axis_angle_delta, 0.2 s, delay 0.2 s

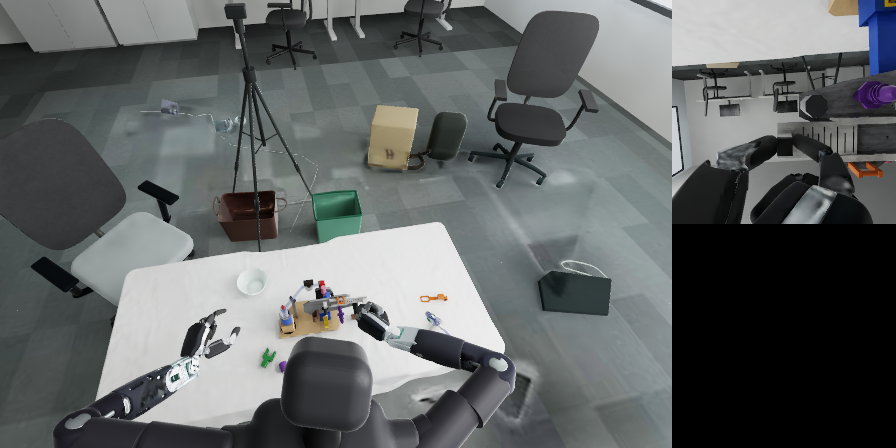R 401 -149 183, 95 12 -27, -11 99 6, 13, tips 17 22 127, 21 67 145, 6 38 86, -11 34 83, -29 33 81. L 346 270 245, 72 -58 -39, 69 54 48, 53, tips -35 -2 128, -36 79 145, -11 34 84, 6 36 82, 22 39 80. Camera -67 -34 1186, 63 -3 -78, -5 -100 0

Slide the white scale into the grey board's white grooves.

right position: -0.2 0.8 0.1; rotation: 0.31 -0.52 0.80 0.3; gripper: 0.0; thumb: 0.0 0.0 0.0; index: 0.0 0.0 0.0
left position: 0.0 0.0 0.0; rotation: -0.54 0.74 0.39 0.1; gripper: 5.9; thumb: 0.0 0.1 0.0; index: 0.0 0.0 0.0
